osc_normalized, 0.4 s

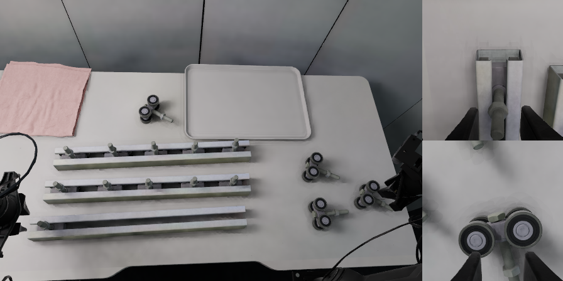R 237 -499 102, 13 19 -97, 68 -73 -6, 29. L 168 365 125, -3 -1 -100, 100 5 -3, 30. Camera 28 22 843, 42 -9 -90, -3 -100 9

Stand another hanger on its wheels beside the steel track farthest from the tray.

[-0.035, -0.119, -0.018, 0.020, -0.005, 0.048, 0.39, 0.000, 0.000, 0.000, 0.000, 0.000, 0.000, 0.39]
